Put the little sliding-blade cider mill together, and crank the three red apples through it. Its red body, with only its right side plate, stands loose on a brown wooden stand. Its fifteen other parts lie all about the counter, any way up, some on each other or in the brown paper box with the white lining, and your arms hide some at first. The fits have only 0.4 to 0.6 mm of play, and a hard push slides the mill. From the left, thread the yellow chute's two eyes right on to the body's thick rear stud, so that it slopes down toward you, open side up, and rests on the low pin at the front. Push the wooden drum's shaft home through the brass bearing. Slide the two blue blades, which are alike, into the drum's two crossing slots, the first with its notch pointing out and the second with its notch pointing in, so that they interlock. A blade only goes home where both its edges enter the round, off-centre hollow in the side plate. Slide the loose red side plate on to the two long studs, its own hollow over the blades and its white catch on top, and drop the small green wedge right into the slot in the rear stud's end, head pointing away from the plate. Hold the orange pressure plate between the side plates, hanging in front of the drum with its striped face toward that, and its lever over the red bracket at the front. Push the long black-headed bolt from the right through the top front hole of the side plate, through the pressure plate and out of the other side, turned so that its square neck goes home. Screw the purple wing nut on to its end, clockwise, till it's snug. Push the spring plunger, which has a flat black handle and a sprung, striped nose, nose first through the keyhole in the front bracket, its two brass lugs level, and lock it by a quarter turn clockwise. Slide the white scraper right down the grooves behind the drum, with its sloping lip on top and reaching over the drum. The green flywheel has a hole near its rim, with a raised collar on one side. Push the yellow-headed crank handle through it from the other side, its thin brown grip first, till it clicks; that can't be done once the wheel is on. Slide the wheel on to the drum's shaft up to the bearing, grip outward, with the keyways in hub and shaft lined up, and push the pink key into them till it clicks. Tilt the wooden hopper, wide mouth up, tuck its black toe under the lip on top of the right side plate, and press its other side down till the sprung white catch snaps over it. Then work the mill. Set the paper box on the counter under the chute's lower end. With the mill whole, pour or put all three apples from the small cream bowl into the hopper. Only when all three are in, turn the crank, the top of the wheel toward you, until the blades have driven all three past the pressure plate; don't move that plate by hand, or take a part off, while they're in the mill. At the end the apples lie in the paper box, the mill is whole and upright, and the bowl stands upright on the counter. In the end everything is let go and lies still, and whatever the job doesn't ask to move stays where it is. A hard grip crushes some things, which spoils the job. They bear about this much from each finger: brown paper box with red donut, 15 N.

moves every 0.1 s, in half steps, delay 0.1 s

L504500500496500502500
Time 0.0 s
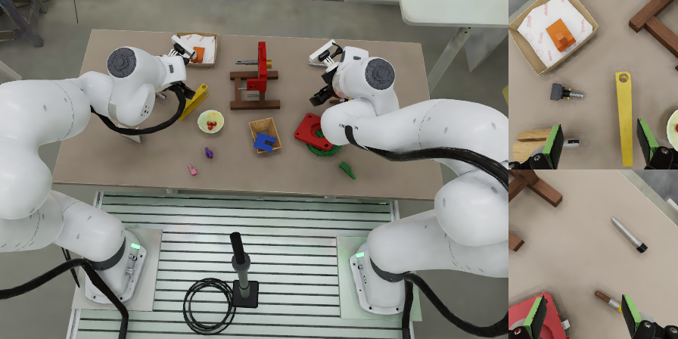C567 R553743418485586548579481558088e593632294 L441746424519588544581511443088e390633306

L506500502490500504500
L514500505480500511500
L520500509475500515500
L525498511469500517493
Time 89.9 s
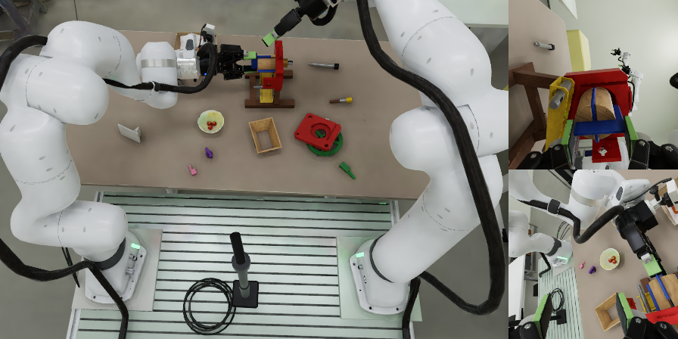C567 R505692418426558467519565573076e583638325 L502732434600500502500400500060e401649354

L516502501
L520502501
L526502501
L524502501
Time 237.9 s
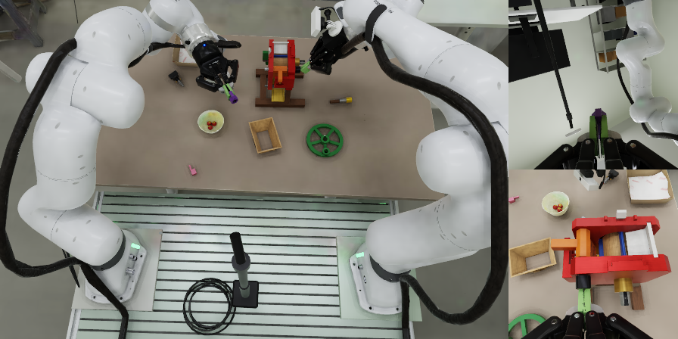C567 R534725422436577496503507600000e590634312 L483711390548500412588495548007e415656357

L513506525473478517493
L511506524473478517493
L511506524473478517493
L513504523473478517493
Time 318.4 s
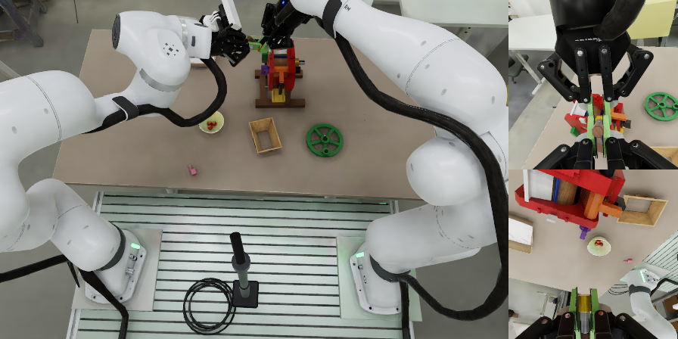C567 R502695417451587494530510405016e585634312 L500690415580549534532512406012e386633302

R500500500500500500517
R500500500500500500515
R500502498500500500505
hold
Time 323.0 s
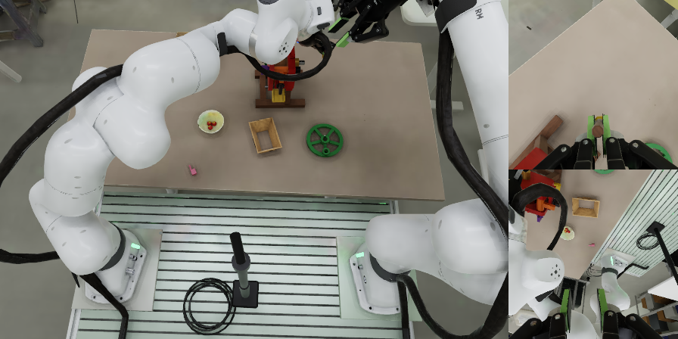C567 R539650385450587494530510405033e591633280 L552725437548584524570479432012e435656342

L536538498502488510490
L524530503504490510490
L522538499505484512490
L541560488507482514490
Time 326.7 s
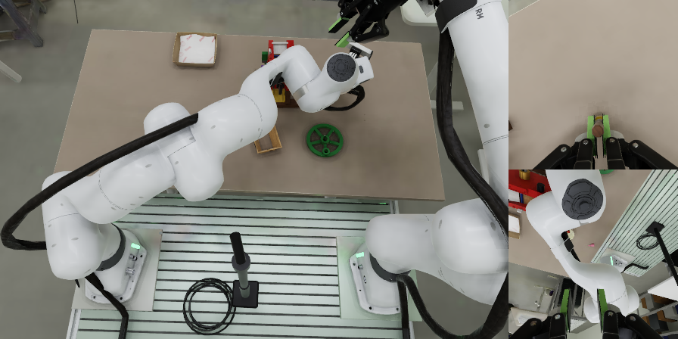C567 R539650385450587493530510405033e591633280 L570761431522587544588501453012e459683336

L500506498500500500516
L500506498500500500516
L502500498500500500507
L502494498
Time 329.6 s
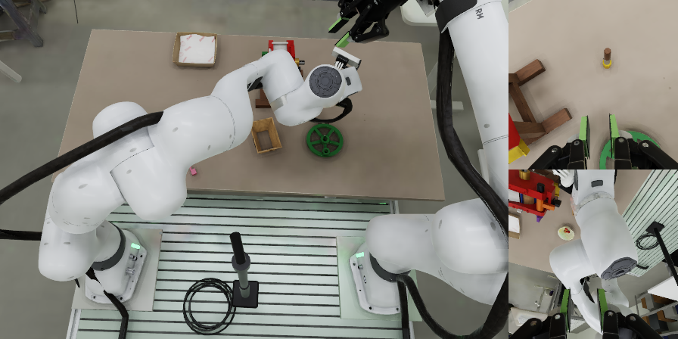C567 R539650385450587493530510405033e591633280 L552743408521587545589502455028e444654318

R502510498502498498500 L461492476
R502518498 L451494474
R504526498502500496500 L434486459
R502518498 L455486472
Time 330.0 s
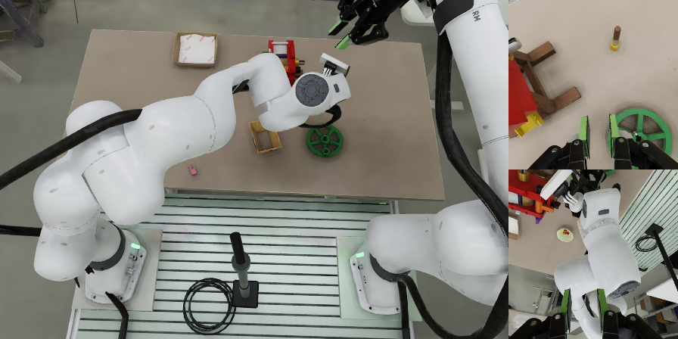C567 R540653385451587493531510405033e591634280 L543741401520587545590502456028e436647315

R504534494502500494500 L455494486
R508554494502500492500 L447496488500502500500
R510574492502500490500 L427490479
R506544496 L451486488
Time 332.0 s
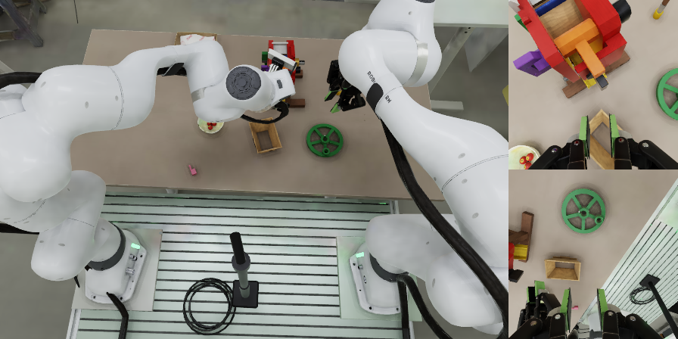C567 R547706379478597496534504406033e588638264 L511735400522588542589500454028e402635320

R508542496504500494500
R510554494502500492500
R514578491501500488500
R508550496502500494500
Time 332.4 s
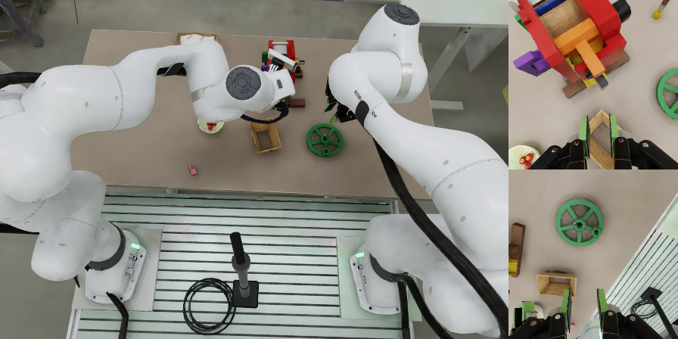C567 R549718377483599497535503406033e587639263 L511735400522588542589500454028e402635320

R508542498502500494500
R510554496502500492500
R514580493503500488500
R508550498504502494500
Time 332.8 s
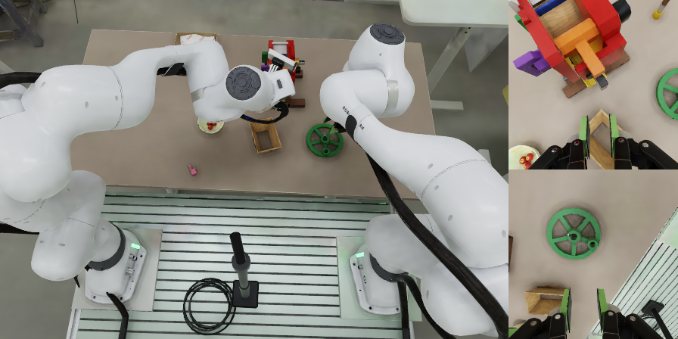C567 R551729376489599498536502407033e586639263 L511735400522588542589500454028e402635320

R508542498502502494500
R508546496500500494500
R512560493502500492500
R510546498502500492500
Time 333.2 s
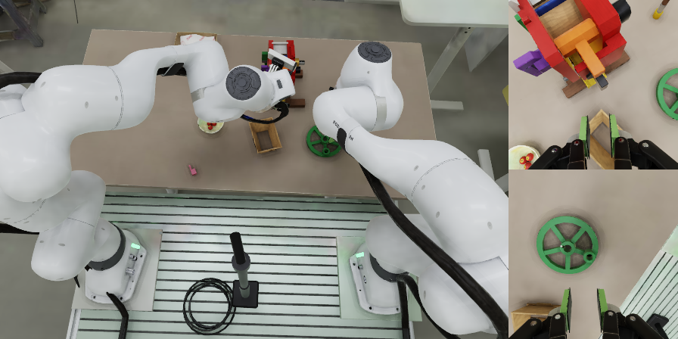C567 R552739375494600499536501407033e585639264 L511735400522588542589500454028e401635320

R508526500
R504522500502502496500
R508524502
R506522498502500496500
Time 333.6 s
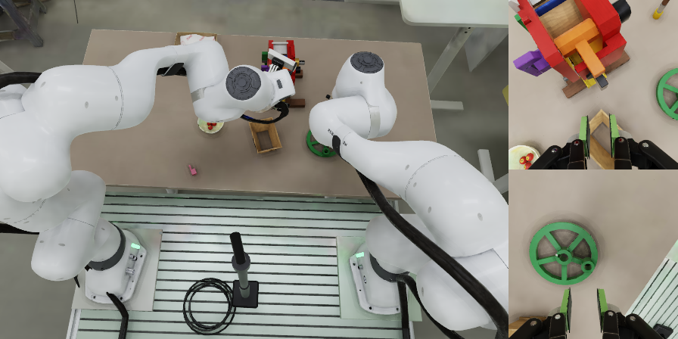C567 R553746375497600500536501407033e584638266 L511735400522588542589500454028e401635320

R504518500
R504516500
R508518500500502498500
R508518500
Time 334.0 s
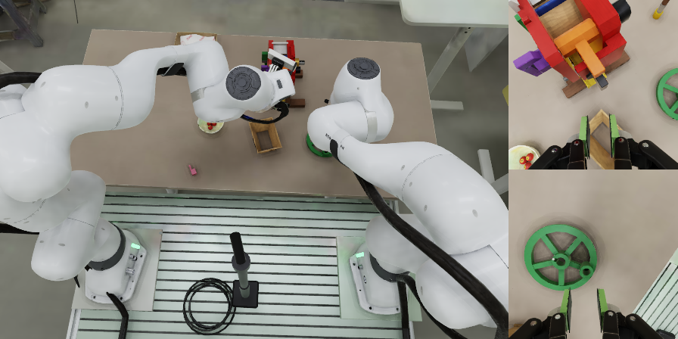C567 R554749374499600500536500407033e583638267 L511735400522588542589500454028e401635320

R504514500500500496500
R504508502
R504502502
R504500502
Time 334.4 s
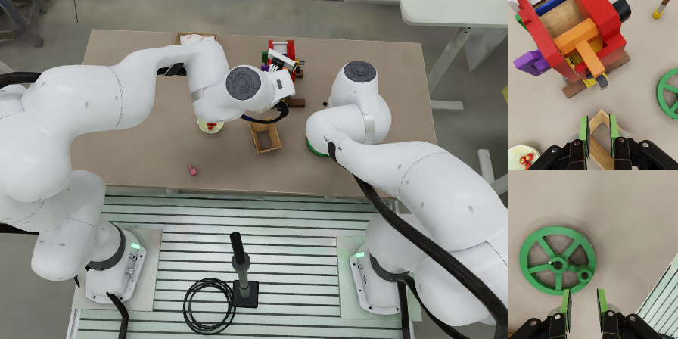C567 R554751374500600500536500407033e583637268 L511735400522588542589500454028e401635320

R504502500
hold
hold
hold
hold
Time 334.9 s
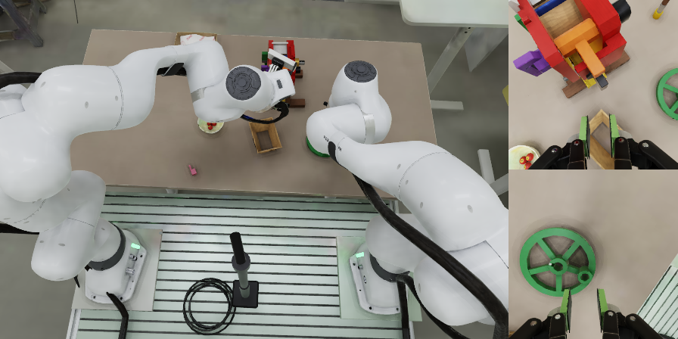C567 R554751374500600500536499407033e583637269 L511735400522588542589500454028e401635320

hold
R500508500
R502518500
R500532502
R500536502
R498532502
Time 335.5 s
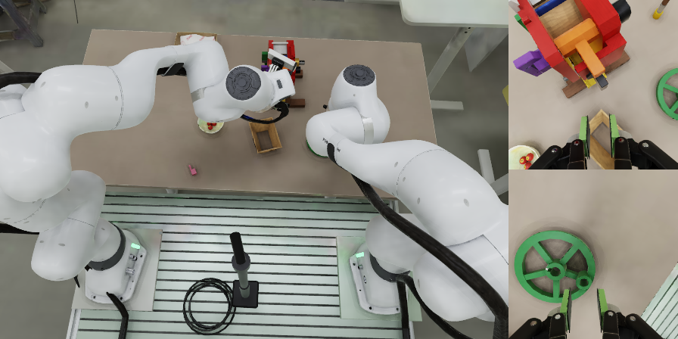C567 R555756374501600499536499407033e582637271 L511735400522588542589500454028e401635320

R498520500
R496516500
R498516500
R498518502
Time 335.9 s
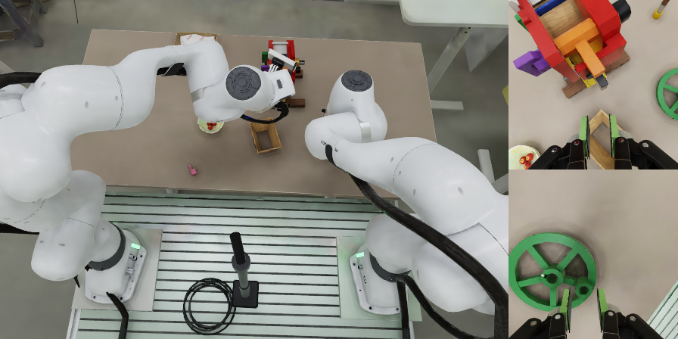C567 R555759374501600500536499407033e582636274 L511735400522588542589500454028e401635320

R498516502
R496512502
R498510500
R498510500
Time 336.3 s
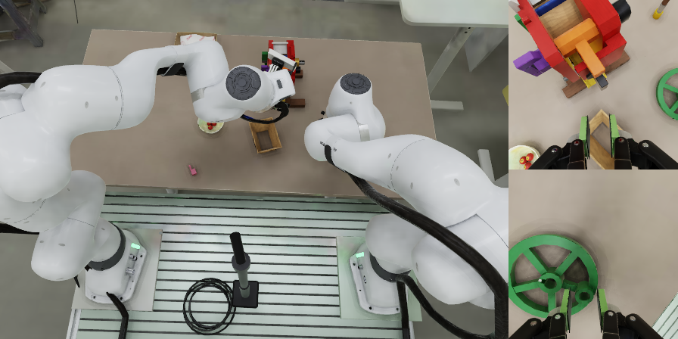C567 R554762374501600500536499407033e582635276 L511735400522588542589500454028e401635320

R498508500
R498504500
hold
hold
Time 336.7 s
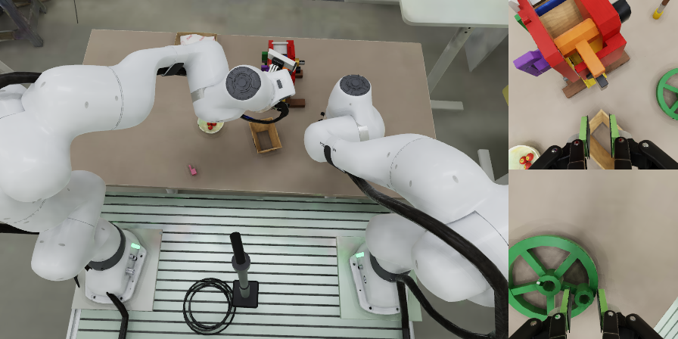C567 R555763374501600500536499407033e582635277 L511735400522588542589500454028e401635320

hold
R498500500500502502467
R498500500500502502467
R500500500500500500471
R500500500500500500477
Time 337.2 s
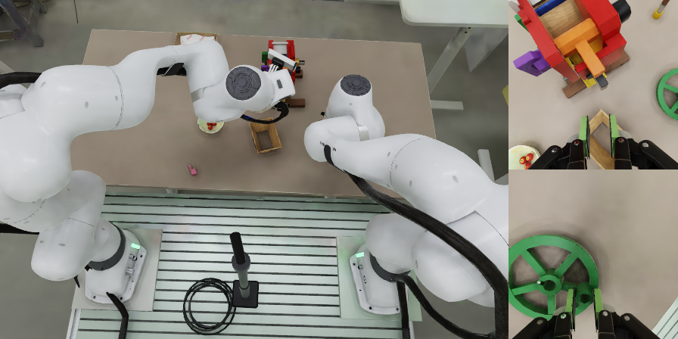C567 R554763374500600500536500407024e582635277 L511735400522588542589500454028e401635320

R500500500500500500477
R500500500500500500477
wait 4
R500496500
R500490500
R500468500
R500450498
R500444498
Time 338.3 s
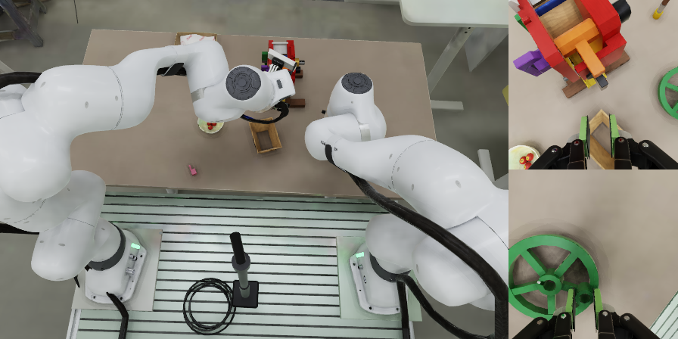C567 R554759374500600500535500406023e582636275 L511735400522588542589500454028e401635320

R500454498
R500476500
R500492500
hold
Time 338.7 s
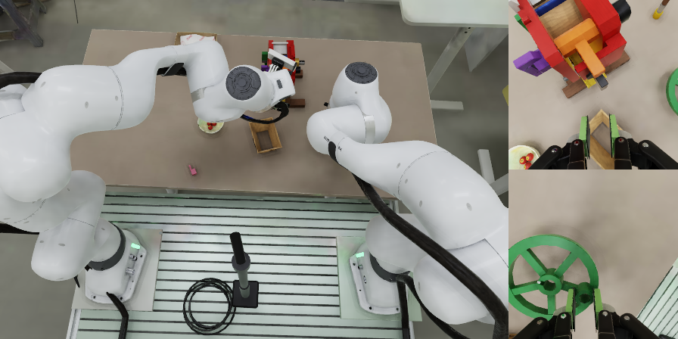C567 R554752374500600500535500406023e583637269 L511735400522588542589500454028e401635320

hold
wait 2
R505496514500496500490
R511494526500494500490
R518486549500490500490
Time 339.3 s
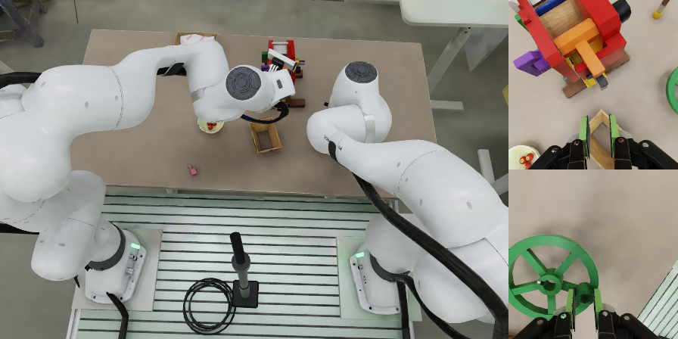C567 R555752375500600500537500407023e583637270 L511735400522588542589500454028e401635320

R523482563500486500490
R519482559500488500490
R517482555498488500490
R513478557498486500490
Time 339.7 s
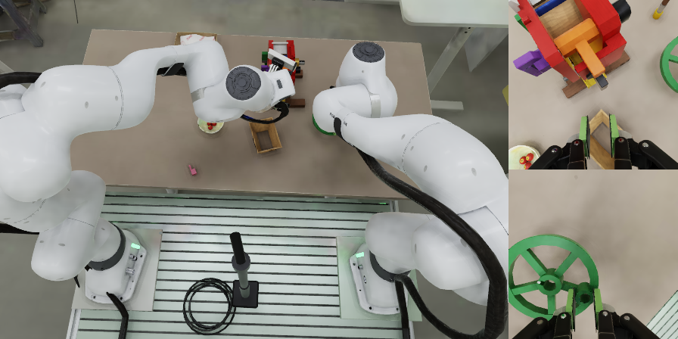C567 R559748388500600500547500412023e583634282 L511735400522588542589500454028e401635320

R513474563498486500490
R513476565498486500490
R511478564500488500490
R509478562500488500490
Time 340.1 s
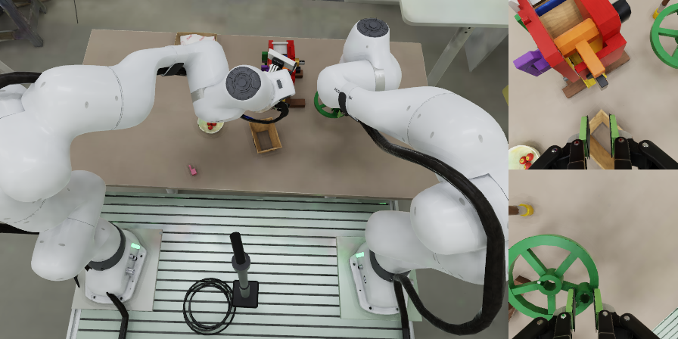C567 R561743402500600500555501417023e584633293 L511735400522588542589500454028e401635320

R515482563498488498490
R515486567498488498490
R515486567498488500490
R519492563498488500490
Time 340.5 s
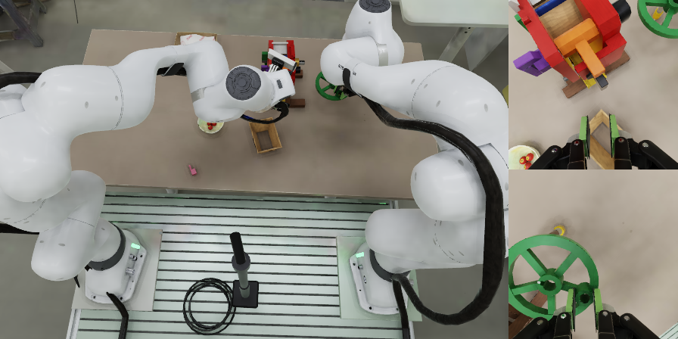C567 R564741414500600500562500421023e586633304 L511735400522588542589500454028e401635320

R521496555498490500490
R516500547500492500490
R512498535500492500490
R509502526
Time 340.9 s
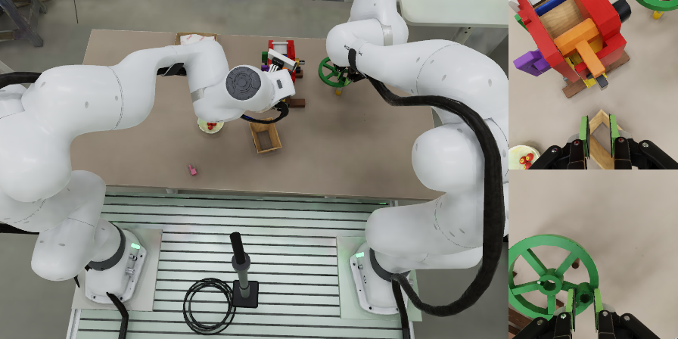C567 R568740425500600500567500426023e589634314 L511735400522588542589500454028e401635320

R509508520498496500490
R509512518
R507508516
R505504512500498500490
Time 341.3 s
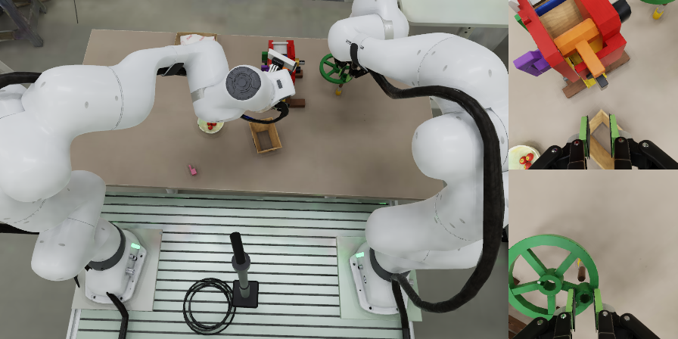C567 R570742429500600499569499428023e590635319 L511735400522588542589500454028e401635320

R502502508
R500506504
R500510502
R500514500
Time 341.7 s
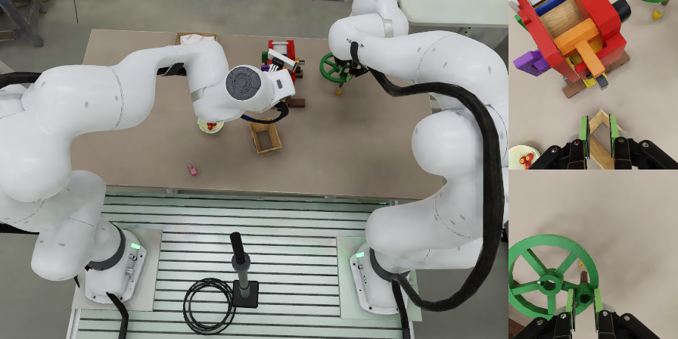C567 R570744431500600499570499428023e591636321 L511735400522588542589500454028e401635320

R500508500
hold
hold
hold
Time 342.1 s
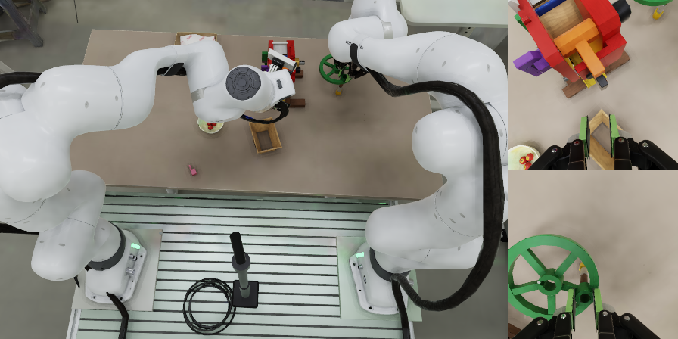C567 R570745431500600499570499428023e591636321 L511735400522588542589500454028e401635320

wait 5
R500500502
R500502502
R500504502
R500508502
R500512504
R500514504
